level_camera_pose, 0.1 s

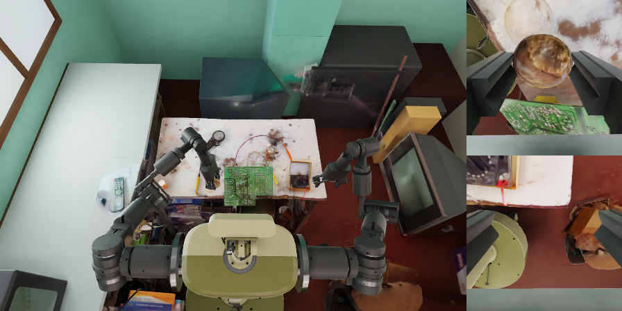R 453 1240 538, 0 100 0, 100 0 -1, 78. L -77 1315 585, 14 99 -4, 34 -1 94, 47. Camera 1375, 1 87 49, 100 -1 0
R613810384500600500600500499078 L481829396514599496534499594047

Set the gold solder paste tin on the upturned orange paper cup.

L471829398518598495522501598003
